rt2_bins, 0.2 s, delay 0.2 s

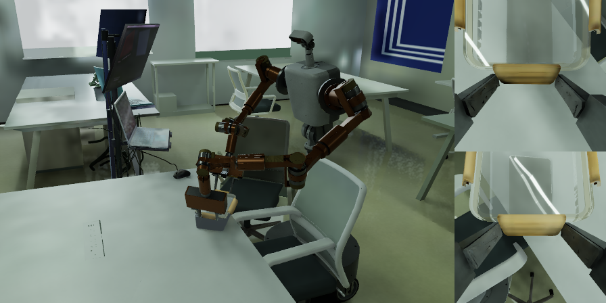R 481 155 100, 31 34 -89, 83 -55 8, 64. L 612 348 86, -18 -41 -89, -83 55 -8, 64. Camera 1032 1743 896, -32 -88 -34, -94 34 0

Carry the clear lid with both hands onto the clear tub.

0 129 125 128 128 128 128 79 129 124 128 128 128 128 81
